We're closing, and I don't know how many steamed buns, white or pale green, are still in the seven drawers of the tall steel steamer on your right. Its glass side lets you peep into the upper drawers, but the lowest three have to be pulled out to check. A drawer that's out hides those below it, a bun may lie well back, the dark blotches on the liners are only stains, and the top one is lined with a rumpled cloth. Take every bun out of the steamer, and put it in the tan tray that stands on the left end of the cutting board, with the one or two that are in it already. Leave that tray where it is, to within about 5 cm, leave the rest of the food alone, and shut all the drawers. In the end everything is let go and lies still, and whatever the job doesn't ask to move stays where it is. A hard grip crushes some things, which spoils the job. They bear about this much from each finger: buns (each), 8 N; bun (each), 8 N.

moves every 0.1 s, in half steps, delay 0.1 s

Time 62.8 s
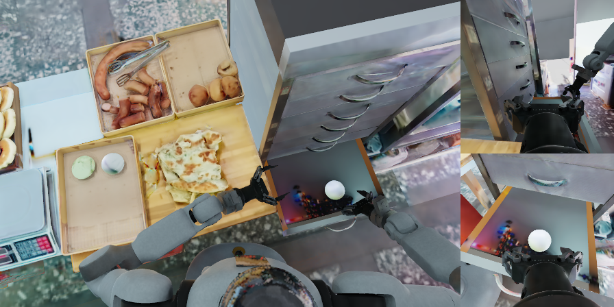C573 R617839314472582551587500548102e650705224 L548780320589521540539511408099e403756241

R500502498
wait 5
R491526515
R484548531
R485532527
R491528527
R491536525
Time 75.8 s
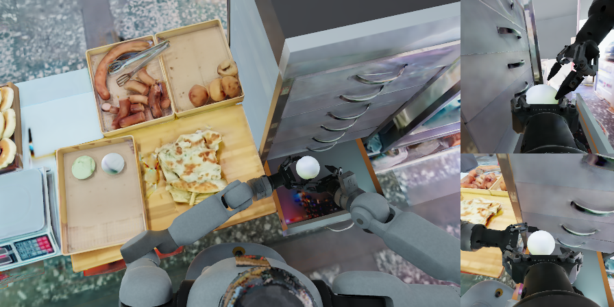C573 R570780325470575559590502543101e652687226 L573787332589522541539511409077e428766253

R509486489
hold
R502496504
R502496504
R502496504
R500496504
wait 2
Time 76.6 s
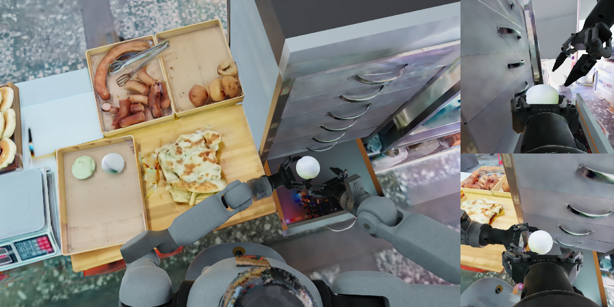C573 R571776322471576559590500544101e651671227 L573787332589522540539511409077e428766252

hold
hold
R526516491500500500460 L473492491498500498500
R549532481498500500460 L447482481496500498500
R567546474496502496460 L433482480496500498500
R567544474496502496460 L437478477496502498500
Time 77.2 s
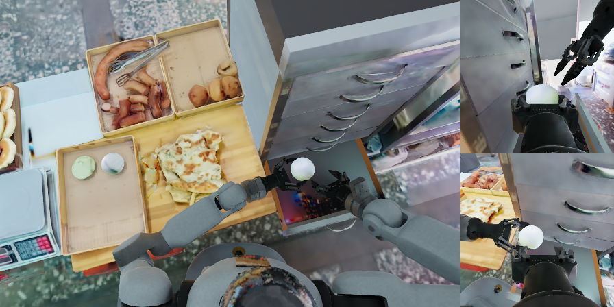C573 R576778321470575559590501544067e649665228 L566785330589521540539509408077e422764250

R565544472494500496460 L437476477496502498500
R567544474496500496460 L437476477
R567542474496502496467 L437480479496500498500e452480459
R567544472494502496481 L437480479e454478456
R565542476496500496495 L435480486496498498500
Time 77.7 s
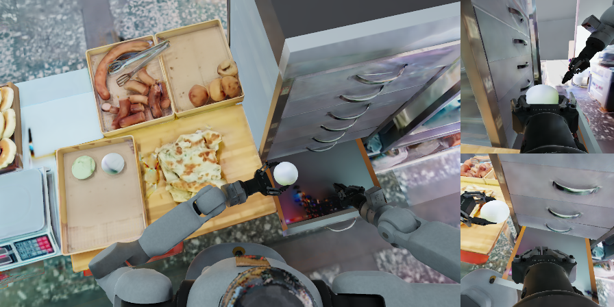C573 R591788315472577557590500544003e647659229 L550779324590521538538505408077e408758242

R567542474 L433482490
R567544472496502498500 L431482492496498498500
R565544472494502498500 L430486494
R560544471 L432488498
R556546467496500496500 L430490504498498502500
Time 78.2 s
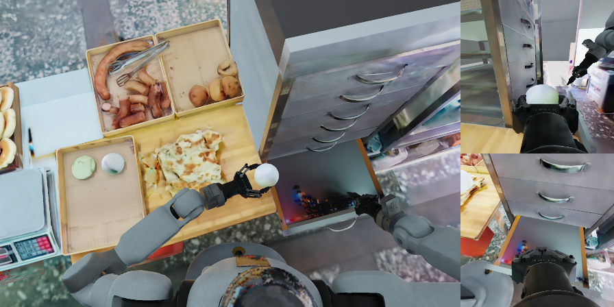C573 R606798309473579555590500544000e647659230 L532775322590521539539502408077e395749234

R554546463 L430492508496496502500e464464470
R546546459 L430492510498494500500e470466470
R539550450 L431494514498494500500
R533552446 L431498516
R523550443 L431498522500494504500
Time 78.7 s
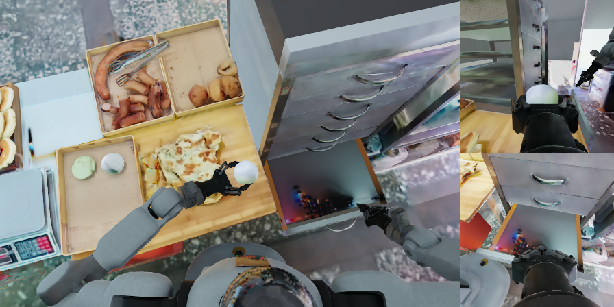C573 R617808300474580554590499544000e649663231 L515772324588522541542500409077e385739229

R517550439 L427504526498492504500
R511550437 L431504526498494502500
R507558446496506500500 L429506526498494504500e483470485
R503564452496508500500 L425506526498492504500e483470483
R500562456498508500500 L427504524498492502500
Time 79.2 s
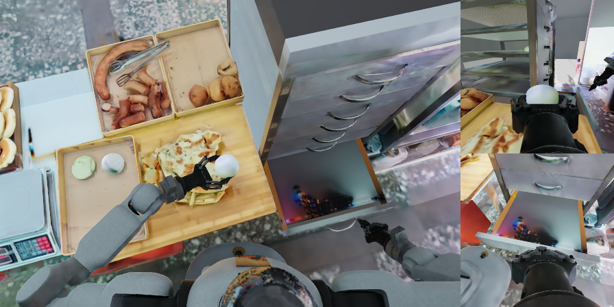C573 R619821287475580554591500542000e651672230 L498772330586524545547500412077e379729226

R498566466498512500500 L429506522498492504500
R493572476498516500500 L427506520498492504500
R489572481500518500500 L427504518498492504500
R486566497500516500500 L425508516496490504500
R485564511498512500500 L425508512496490504500e485456487
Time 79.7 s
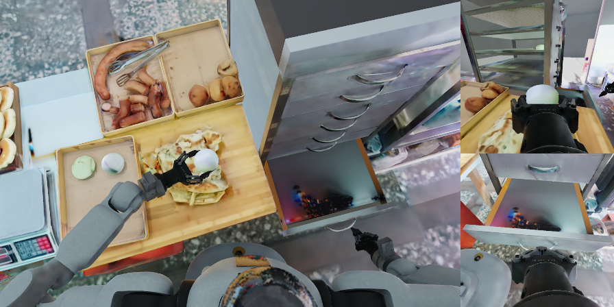C573 R618838281482581556595500530000e652689226 L480772335582527551553500415077e374718224

R485556523500512500500 L426508510496490504500e487456487
R492534529502508500500 L426508508496488504500
R492514530 L424508506496488504500
R496504532 L426510504496488504500
R494502530 L424512502496488506500
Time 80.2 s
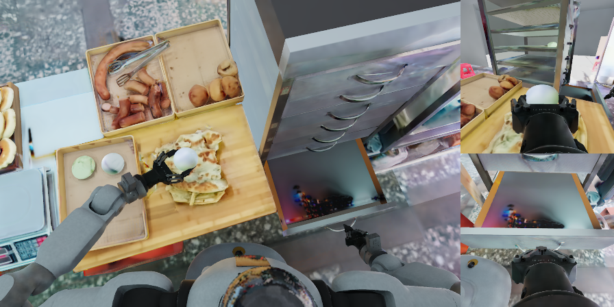C573 R615847287486581557597500524000e651701222 L462772337576530558561499421077e370705221

R493502526 L424514496494486506500
R494500528e497514490 L426512496494486506500e511514437
R489498551e495522488 L427510492496486504500e516530425
R482496573 L425508492496484504500
R480494583 L425510488494484504500
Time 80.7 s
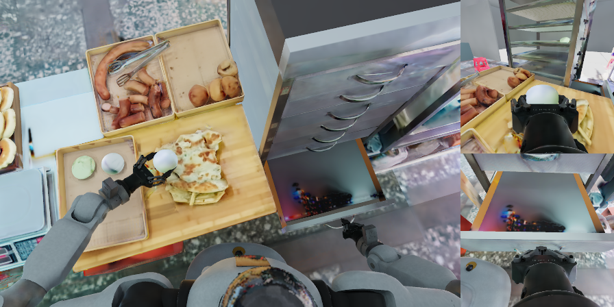C573 R613848294486582555597500524000e650705221 L444775335567535565570499428077e371702211

R479494587 L427510486494484504500
R479494587 L427512484494484506500
R481492585 L429512482494484506500
R480492583 L429510482494484504500
R481492585 L431510480494482504500
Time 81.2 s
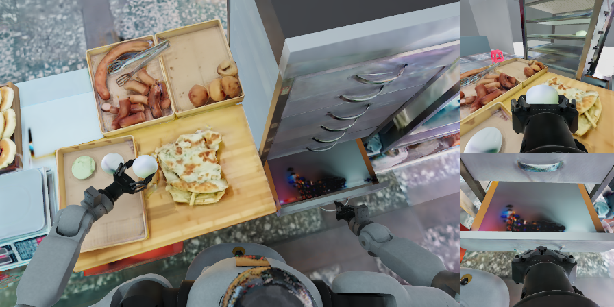C573 R609849312486582556597500524000e647715223 L426777331556541572579499439077e376704196

R481492585 L429512480494482506500
R481492585e479552511 L431516480494484504500
R481492585e475554513 L431518482494484504500
R480492583 L429524480492484504500
R480494583 L439536483494486504500
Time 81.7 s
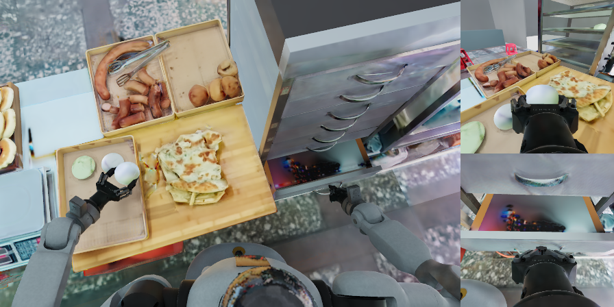C573 R604849330486582556597500524000e642727227 L409781326544546577587499451077e380704187

R480494583 L447550487496488504500e510516491
R482492583 L453558487496488504500e508520496
R482494581 L470562494498492502500
R482494583 L488568497
R482494581 L492572498
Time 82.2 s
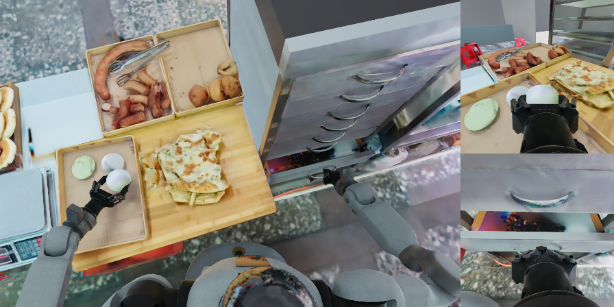C573 R599849348486582556597500524000e636736236 L400793324536549579591500459077e381708186

R482494579e466536544 L492560498
R482494579 L492550498
R487488563 L492528500
R492480544 L492510500
R494478530 L494506500
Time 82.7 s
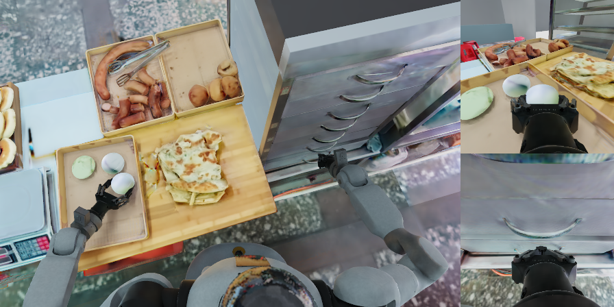C573 R596848364486581557597500524000e629743245 L400804324536549579591500459077e380712191

R492478529 L494506500
R496480508 L494504498
R499482490e518480493 L494504498
R503490480e521476489 L494504498
R507498478 L496502498
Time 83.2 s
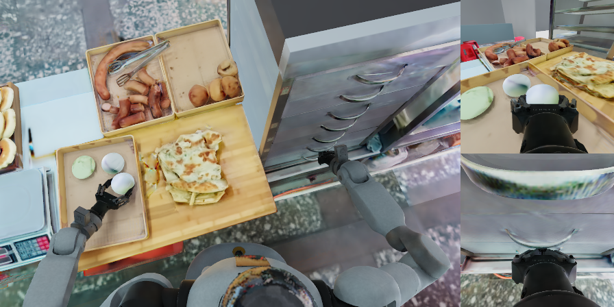C573 R595844366486581558597500524000e630741246 L399805324536549579591500459077e380712191

R503498480
R503500482
R503500486
R505498488
R505498486e512484497
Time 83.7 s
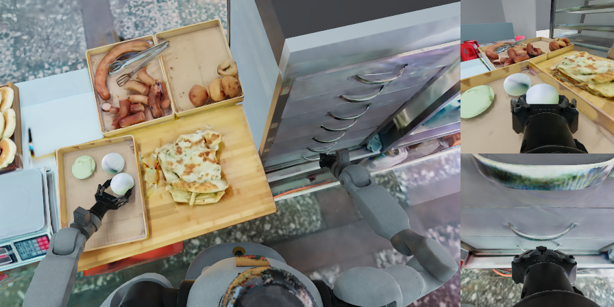C573 R596843362486581557597500524000e633739244 L399805323535550579591500459077e380712191

R505500486e512482499
R504502492
hold
hold
hold
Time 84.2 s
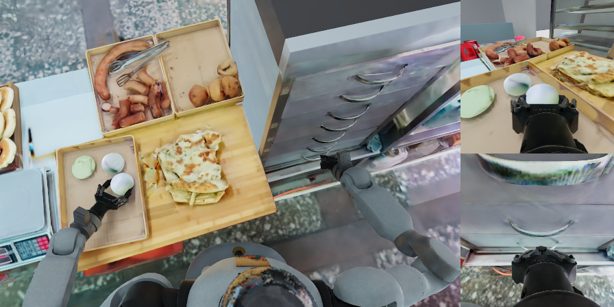C573 R596843360486581557597500524000e635736243 L399805323535550579591500459077e380712191

hold
R505476480 L500500502500500500518
R510452463 L500500502500500500518
R512442455 L500500500500500500513
R504460468
R500458472
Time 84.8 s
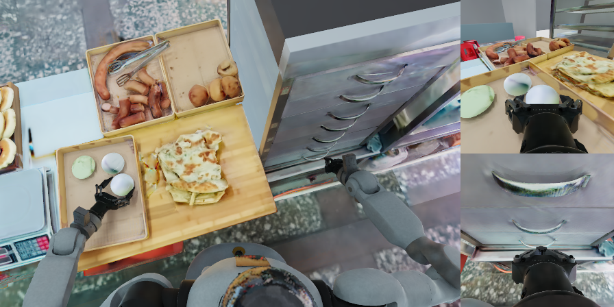C573 R599834354486581558597500524000e640729238 L399805323535550579591500459095e380712191

R504444468502498502500
R508432466
R505456476
R502438470502496500500 L493476484
R508408456504496502500 L486452467
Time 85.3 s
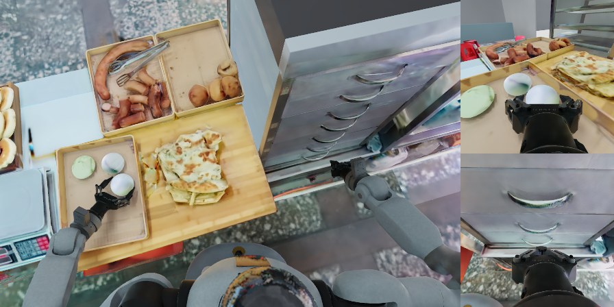C573 R600821347485580558597501525000e647715232 L398804323535550579591500459095e380711190

R513390453506496500500 L486438463
R507392450504496500500 L488432465
R505390454504494500500 L493422474
R506388460504494500500 L497418482
R504386470502494500500 L510414493500504500500
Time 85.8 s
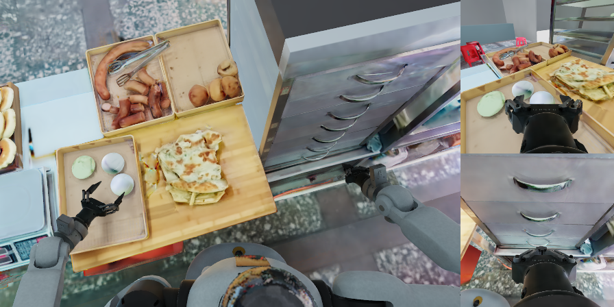C573 R603794336482577562596501527000e651683225 L394787315535550579591500459095e384703179

R503386478502492498500 L518412501502506498500
R500380494504492498500 L535416510504508498500e511494483
R498382500502492500500e457386476 L547424513502510498500
R497398510504494500500e463412482 L551438517504512498500
R501418514504494498500 L547454517504512498500
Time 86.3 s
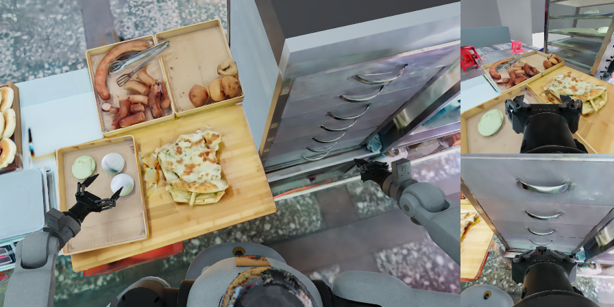C573 R603764333478575562595501532000e645653220 L401767317540548578589500454095e387699175

R495428512500494500500 L545466516502512498500
R499448512 L533474510502508498500
R501446518504496498500 L531474510502508498500
R497438520502494500500 L537468514502510498500
R498426528 L545462520504510498500
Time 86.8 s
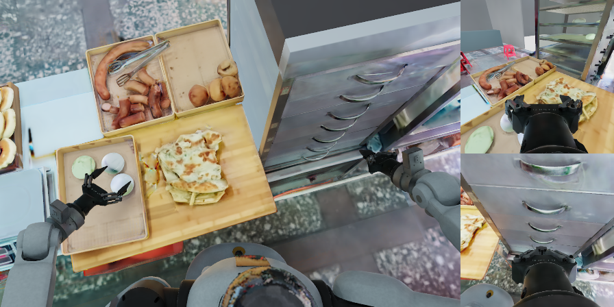C573 R602749335475575561593501537000e640644216 L410759320547546575585499447095e385698177

R501448522502496498500 L533474512504508498500
R497448522 L531474510502508498500
R497440526500496500500 L537468514502508498500
R496428530502494500500 L545462518504510498500
R501450524e477460511 L533474512504508498500
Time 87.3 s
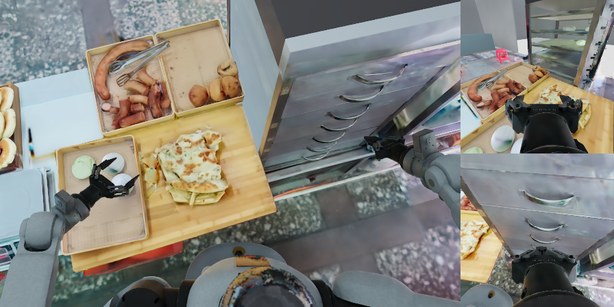C573 R600734341473575560592501540000e638640215 L420751324554544572581499441095e382698181

R499450522502496500500e469452516 L531474512502508498500
R499446522500494498500 L537468514502510498500
R500432530502496498500 L545462518504512498500
R499450522e471460516 L531474510502508498500
R494442536502496500500e462450532 L541466514504510498500e489510525
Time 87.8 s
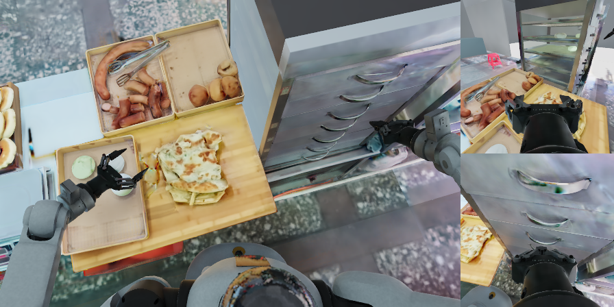C573 R599719347470574560590500544000e633633219 L429744328560541569576499435095e379699187

R491428551500492498500 L559450521504514496500e482510539
R492446567 L567446522504516496500
R490480569 L559452517504514498500
R491502551e471472562 L545464514504510498500
R494512534e469472548 L547462511504510498500
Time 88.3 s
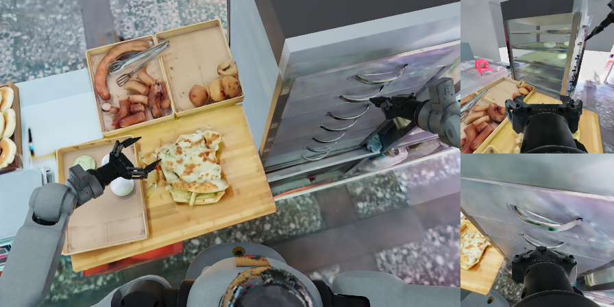C573 R595709360468574560588500547000e627625230 L442733333569537563568498427095e374699197

R499524524 L551458509502512498500
R499526518 L546462507502512500500
R497524514 L546464505504510500500
R499528510 L554460503504512498500
R498526506e495500518 L546466501502510498500
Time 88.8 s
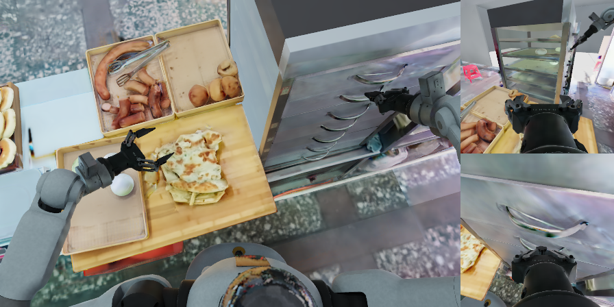C573 R595714365469574560588499547000e624623237 L454723335575535557561499420095e371698206

R504514472e501498482 L542466502502508500500
R515508439 L550462499502510500500
R513512439 L546468497502510500500
R510520433494500502500 L538472496502508500500
R514520423494500500500 L542470494500508498500
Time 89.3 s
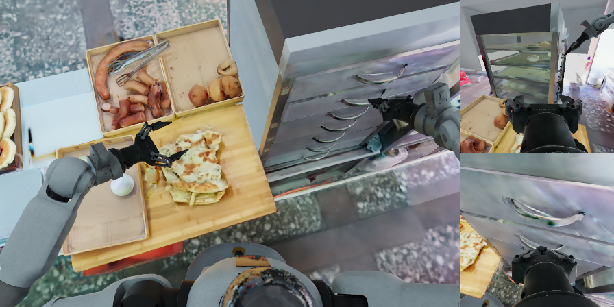C573 R597713359469572562588498547000e624623230 L466715335580534550554500416095e369695215

R516522417494500500500 L548466493502510498500
R516522417494500500500 L546470492502508500500
R515522415492500500500 L545468490500508500500
R516522417492500500500 L545468488500510500500
R516522417494500500500 L545470488502508502500
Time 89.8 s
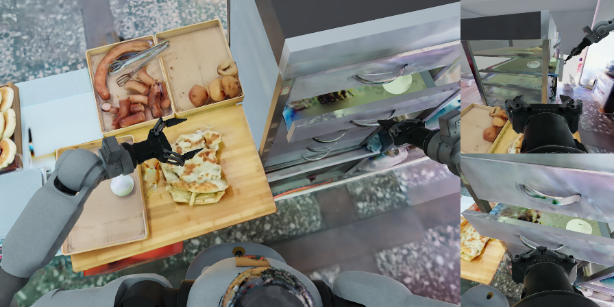C573 R601713342469572562588498547000e622623213 L478707333584533544547499412095e368692223

R515522415494500500500e484510431 L545470486502508502500
R516522417492500500500e482510435 L547472481502510500500
R516520417492502500500 L543472482500508500500
R515520415492502500500 L545472480500508500500
R514522417494500500500 L545472480502508500500
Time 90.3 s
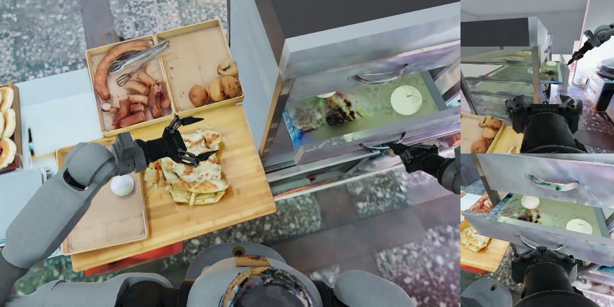C573 R606712325469572562588498547000e616624196 L489699329586533538541500409095e367688231

R516522417494500500500 L545474478500506502500
R515522415492500500500 L545472478500508502500
R514520417492502500500 L545472476502508502500
R514520419494502500500 L543476480500506500500
R514520419494500500500e463516450 L545474476500508500500
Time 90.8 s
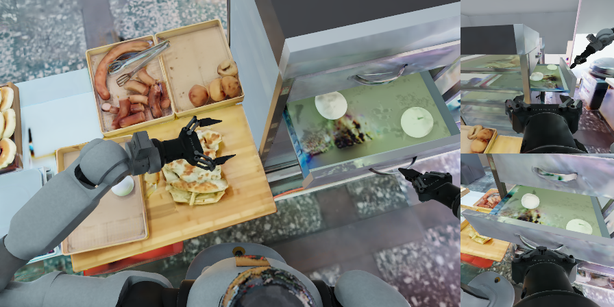C573 R610712307469572562588498547000e606625183 L501692324588533533535500406095e368683239

R512520423492500502500e466516456 L539476478500508502500
R507520448492500502500 L523484487
R506520456494500500500 L519488489
R506516458 L521488489500502500500
R504514458 L521488487500506500500
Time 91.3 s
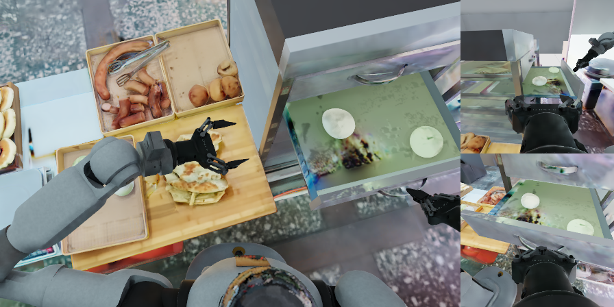C573 R613713295468572561588499547000e599628174 L508688320589534529531500405095e369679245

R502514464 L516490491
R502514470 L512490495
R501514474 L510492495
R501514476 L510494493500502502500
R501514476 L508496496e502482504
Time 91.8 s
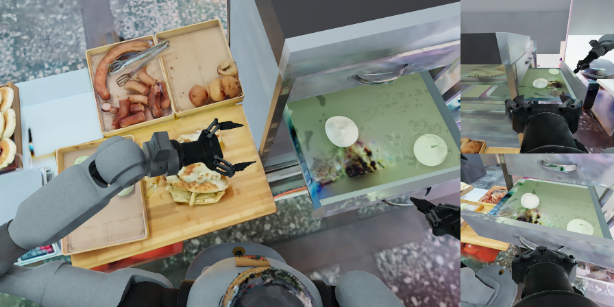C573 R615713289469572561588498547000e595629171 L512686318590534527529500404095e370677248

R501514478 L508494498e502482500
R501514478 L506494498500502500500
R499514480 L506496498
R499514484
R497514486
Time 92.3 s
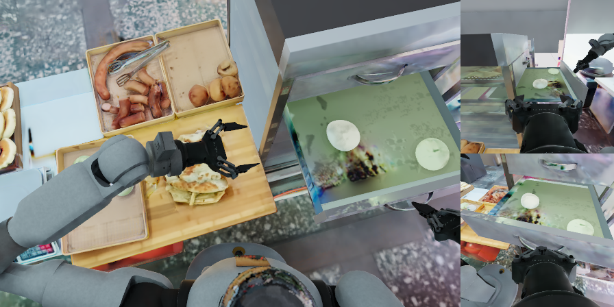C573 R615713286469572561588499547000e593629169 L514685317590535526527500404095e371673250

R497514488
R497514488
R497514490
R497514490
R497514490
R497514490
R497514488 L519520509498504504506
R497514488 L539542518499508510506
R497514490 L537546518497506510500
R497514490 L539538520496506508500
R497514490 L549538523498506508500
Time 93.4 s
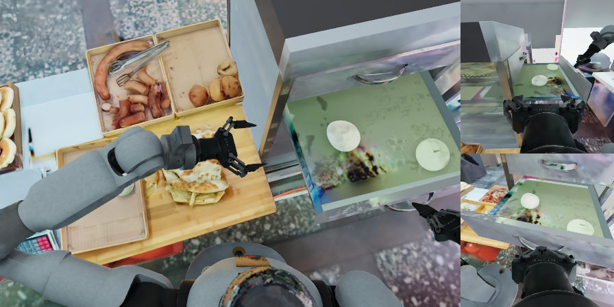C573 R615713286469572561588499547000e593629169 L521691319589540521523500403100e375667259

R497514490 L545534522498506506500e537454554
R497514490 L547530519498506504500e541456552
R497514490 L553530523498506504500
R497514490 L549526519498506504500
R497514488 L549524521498504502500
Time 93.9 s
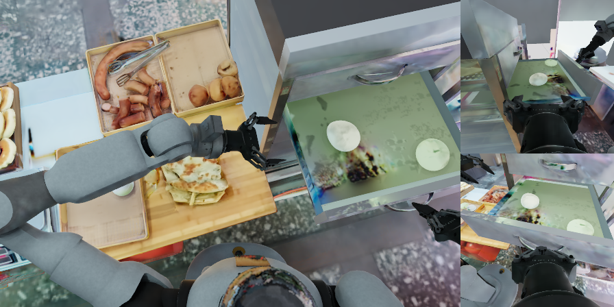C573 R615713286469572561588499547000e593629169 L534699324588544515516500401100e386658274

R497514490 L557522525500504502500
R497514490 L553522519500506502500
R497514490 L553516521
R497514490 L555516523500504500500
R497514490 L553514517500506500500
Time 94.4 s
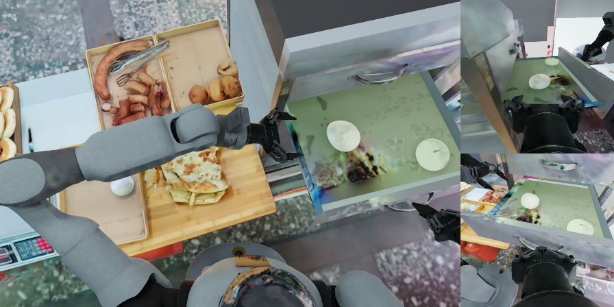C573 R615713286469572561588499547000e593629169 L548705329588546511512500401100e398654287

R497514490 L529508514
R497514490 L523506511
R497514490 L527506509500504500500
R497514490 L528508506
R497514490 L521504511
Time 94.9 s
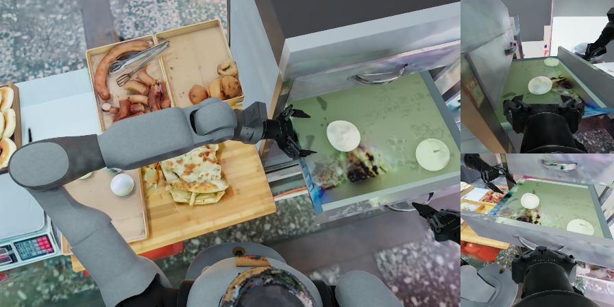C573 R615713286469572561588499547000e593629169 L557707332589546508509500400100e406654294

R497514490 L516504507
R497514490 L514504505
R497514490 L512504503500502498500
R497514490 L512502503
R497514490 L512504505
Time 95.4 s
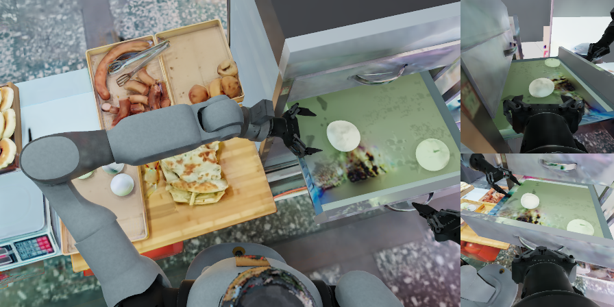C573 R615713286469572561588499547000e593629169 L561708333589545507508500400100e410654297

R497514490 L512502503
R497514490 L506502502
R497514490
R497514490
R497514490
R497514488
R497514490
R497514490
R497514490
R497514490 L528512498
R497514490 L554526499
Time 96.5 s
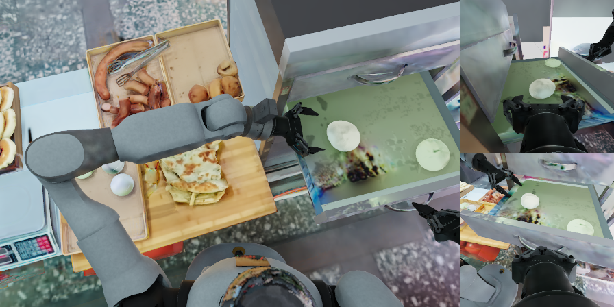C573 R615713286469572561588499547000e593629169 L563709334589545507508501400100e413655299

R497514490 L542522496
R497514490 L534516502
R497514490 L538516508
R497514490 L542522500
R497514490 L522512503
